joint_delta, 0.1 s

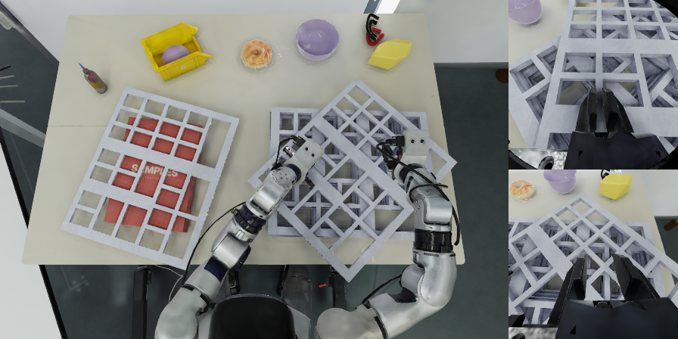R joints -64 -78 36 25 79 50 6, 406 -326 152, 77 3 -63, 3 -100 -1, 35. L joints -75 -15 -10 35 -6 65 -8, 394 -139 91, 54 -56 -62, -72 -70 1, 8. Camera 149 2 880, 26 1 -97, 1 -100 -1

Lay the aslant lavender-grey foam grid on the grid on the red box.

R500500500500500500500501 L500499500500500500501492
